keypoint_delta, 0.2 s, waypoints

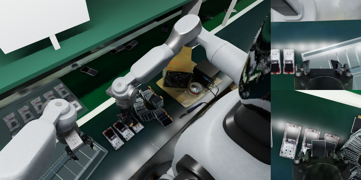R -50 833 434, 1 100 2, 56 -2 83, 42. L -216 735 221, 6 100 -7, -76 0 -66, 67. Camera 901, 0 79 62, 100 0 0

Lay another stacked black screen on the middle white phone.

R487511485497499502501502486 L499500501503501498502501499
